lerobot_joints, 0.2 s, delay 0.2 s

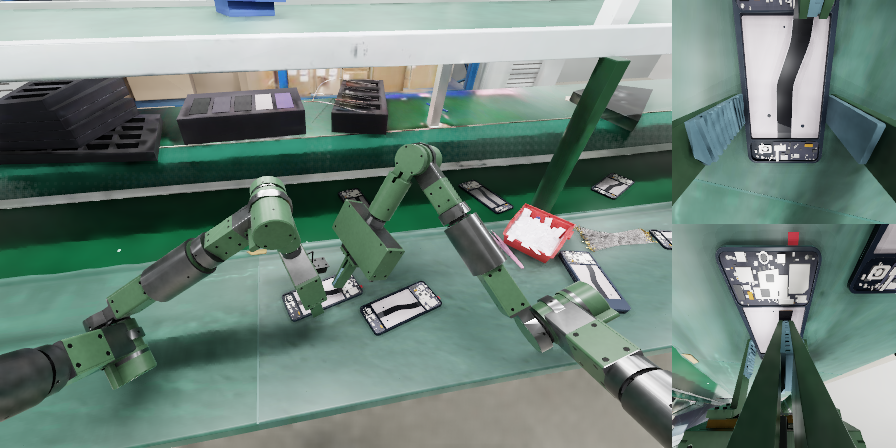R joints 158 -94 -122 -61 62 113 114, 554 -5 42, -20 41 -89, -90 -44 0, 0. L joints -134 -94 149 -102 -39 112 -12, 536 57 15, 9 -16 -98, -90 -44 -1, 70. Torso joints 582. Base. Camera 138 3 565, 75 0 -66, 1 -100 1
{"right_j1.pos": 157.5, "right_j2.pos": -94.4, "right_j3.pos": -122.4, "right_j4.pos": -61.4, "right_j5.pos": 62.1, "right_j6.pos": 113.0, "right_j7.pos": 113.5, "right_grip.pos": 0, "left_j1.pos": -133.7, "left_j2.pos": -94.3, "left_j3.pos": 149.1, "left_j4.pos": -101.6, "left_j5.pos": -38.8, "left_j6.pos": 112.4, "left_j7.pos": -12.3, "left_grip.pos": 82, "t1.pos": 582.0, "forward.pos": 0.0, "left.pos": 0.0, "turn_left.pos": 0.0}

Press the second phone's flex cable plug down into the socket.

{"right_j1.pos": 156.9, "right_j2.pos": -94.4, "right_j3.pos": -122.7, "right_j4.pos": -61.1, "right_j5.pos": 61.8, "right_j6.pos": 112.4, "right_j7.pos": 112.9, "right_grip.pos": 0, "left_j1.pos": -133.7, "left_j2.pos": -94.3, "left_j3.pos": 149.1, "left_j4.pos": -101.6, "left_j5.pos": -38.9, "left_j6.pos": 112.5, "left_j7.pos": -12.5, "left_grip.pos": 34, "t1.pos": 582.0, "forward.pos": 0.0, "left.pos": 0.0, "turn_left.pos": 0.0}
